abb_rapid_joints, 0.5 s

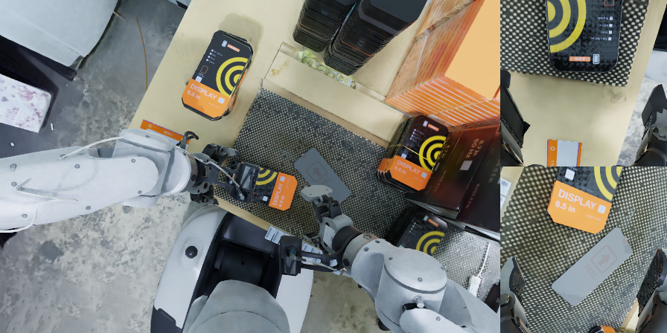R joints -47 -38 17 -126 -70 -34 48, 269 -40 106, 17 51 -85, 88 31 36, 108. L joints 21 -28 9 -115 45 -25 -34, 282 153 75, 3 -43 -90, -100 -2 -2, 108. Camera 337 107 708, -2 -1 -100, 30 -95 0
T_ROB_R: MoveAbsJ [-46.7,-37.9,17.4,-126.4,-70.5,-34.3,47.5], vmax, fine, tool0;
T_ROB_R: g_MoveTo 107.7;
T_ROB_L: MoveAbsJ [21.1,-27.6,8.8,-115.1,45.0,-25.4,-34.0], vmax, fine, tool0;
T_ROB_L: g_MoveTo 107.6;

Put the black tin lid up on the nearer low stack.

T_ROB_R: MoveAbsJ [-47.1,-44.7,18.4,-121.2,-61.7,-29.8,53.8], vmax, fine, tool0;
T_ROB_L: MoveAbsJ [19.6,-15.6,7.8,-118.0,44.6,-30.7,-28.5], vmax, fine, tool0;
T_ROB_L: g_MoveTo 108.0;
